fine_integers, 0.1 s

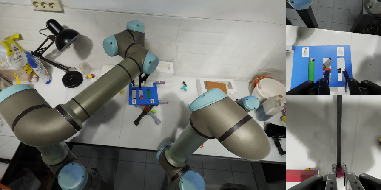R 461 -538 57, 30 7 -95, 0 100 7, 13. L 450 13 335, -25 -2 -97, -8 100 0, 27. Camera -96 -38 1053, 56 2 -83, 6 -100 2
46121,-53821,5690,140,28325,1050,1257,45019,1336,33519,1220,-28865,178,2725

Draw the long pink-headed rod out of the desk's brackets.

41967,-55720,3969,259,28592,123,0,45021,1333,33516,1221,-28853,180,2752
